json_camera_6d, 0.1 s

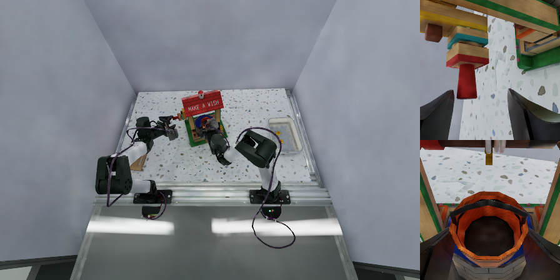R -18 -89 977, -28 -86 43, 96 -27 9, 61. L -207 -103 971, 73 -44 52, 18 86 48, 48. Camera 932, -5 -51 -86
{"right": {"position": [-0.018, -0.089, 0.977], "rotation": [-0.037, -0.438, -0.898, 0.959, -0.268, 0.092], "gripper": 0.061}, "left": {"position": [-0.207, -0.103, 0.971], "rotation": [0.655, 0.259, -0.710, 0.177, 0.861, 0.477], "gripper": 0.048}}

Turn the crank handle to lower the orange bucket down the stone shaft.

{"right": {"position": [-0.017, -0.089, 0.977], "rotation": [-0.037, -0.438, -0.898, 0.960, -0.266, 0.090], "gripper": 0.020}, "left": {"position": [-0.200, -0.128, 0.964], "rotation": [0.661, 0.291, -0.692, 0.182, 0.832, 0.524], "gripper": 0.048}}
